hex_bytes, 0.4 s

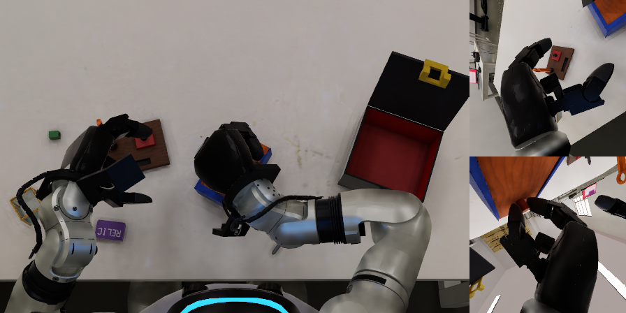R -2 805 294, 34 77 54, -87 3 50, 13, tips 6 76 128, 5 96 125, -40 44 61. L -138 755 263, 76 65 5, 6 0 -100, 88, tips -10 -33 131, -11 -136 134, -41 -42 56. Camera 874, -1 94 34, 100 1 0

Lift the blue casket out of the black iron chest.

85785380C80481080FFFF8008008008008008008008008008007FD7FA80080080000E800800800800800800800800800
